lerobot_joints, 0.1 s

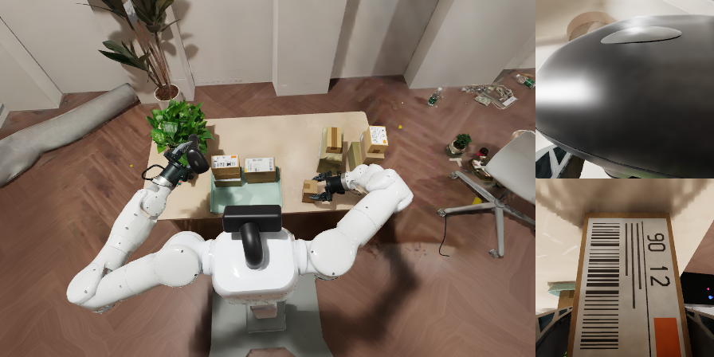R joints 5 -42 -68 -67 -98 41 -51, 407 -226 81, 9 81 -57, -99 11 0, 68. L joints 137 -24 -121 -122 0 -19 4, 441 251 363, 84 -54 8, -18 -40 -90, 50. Camera -199 -46 1256, 49 1 -87, 0 -100 -2
{"right_j1.pos": 4.8, "right_j2.pos": -42.1, "right_j3.pos": -67.6, "right_j4.pos": -66.7, "right_j5.pos": -97.8, "right_j6.pos": 41.0, "right_j7.pos": -51.5, "right_grip.pos": 83, "left_j1.pos": 136.6, "left_j2.pos": -24.0, "left_j3.pos": -120.7, "left_j4.pos": -121.7, "left_j5.pos": -0.4, "left_j6.pos": -19.3, "left_j7.pos": 4.3, "left_grip.pos": 60}

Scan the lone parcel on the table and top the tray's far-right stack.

{"right_j1.pos": 4.1, "right_j2.pos": -42.2, "right_j3.pos": -67.2, "right_j4.pos": -66.1, "right_j5.pos": -97.4, "right_j6.pos": 41.5, "right_j7.pos": -52.0, "right_grip.pos": 34, "left_j1.pos": 136.6, "left_j2.pos": -24.0, "left_j3.pos": -120.7, "left_j4.pos": -121.7, "left_j5.pos": -0.4, "left_j6.pos": -19.3, "left_j7.pos": 4.3, "left_grip.pos": 6}
